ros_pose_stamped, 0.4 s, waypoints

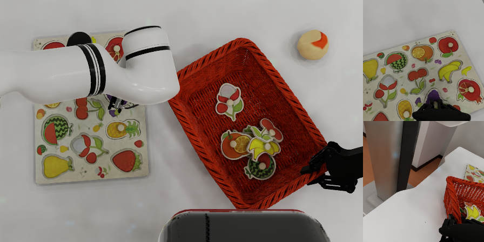R 174 -174 80, -20 72 -67, 81 51 31, 14. L 333 175 23, 6 22 -97, 96 -28 0, 12. Camera 139 39 851, 17 2 -99, 1 -100 -2
right_pose: {position: {x: 0.1737, y: -0.1741, z: 0.0796}, orientation: {x: -0.388, y: -0.827, z: -0.310, w: 0.264}}
right_gripper: {position: 0.0140}
left_pose: {position: {x: 0.3332, y: 0.1752, z: 0.0235}, orientation: {x: -0.794, y: -0.597, z: -0.092, w: 0.072}}
left_gripper: {position: 0.0116}

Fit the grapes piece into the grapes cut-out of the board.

right_pose: {position: {x: 0.1738, y: -0.1740, z: 0.0798}, orientation: {x: -0.388, y: -0.827, z: -0.310, w: 0.263}}
right_gripper: {position: 0.0102}
left_pose: {position: {x: 0.3332, y: 0.1750, z: 0.0229}, orientation: {x: -0.794, y: -0.596, z: -0.092, w: 0.071}}
left_gripper: {position: 0.0266}
